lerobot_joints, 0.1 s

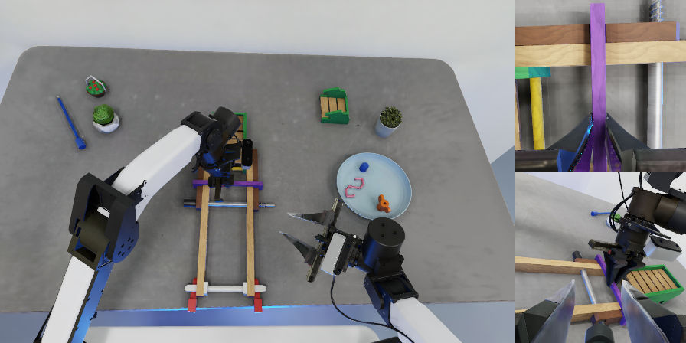R joints 12 58 18 23 -48 -41, 256 -120 161, 47 85 -23, 84 -35 43, 35. L joints -32 136 120 -63 12 58, 410 8 34, 0 -26 -97, -100 1 0, 10. Camera 3 -1 842, 48 -7 -88, -1 -100 8
{"right_j1.pos": 12.2, "right_j2.pos": 57.8, "right_j3.pos": 17.6, "right_j4.pos": 23.0, "right_j5.pos": -47.5, "right_j6.pos": -41.1, "right_grip.pos": 41, "left_j1.pos": -32.0, "left_j2.pos": 136.4, "left_j3.pos": 119.5, "left_j4.pos": -63.5, "left_j5.pos": 11.8, "left_j6.pos": 58.3, "left_grip.pos": 11}

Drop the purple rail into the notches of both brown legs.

{"right_j1.pos": 11.0, "right_j2.pos": 58.3, "right_j3.pos": 18.3, "right_j4.pos": 21.4, "right_j5.pos": -47.8, "right_j6.pos": -38.4, "right_grip.pos": 41, "left_j1.pos": -32.0, "left_j2.pos": 136.5, "left_j3.pos": 119.7, "left_j4.pos": -63.6, "left_j5.pos": 11.8, "left_j6.pos": 58.3, "left_grip.pos": 0}
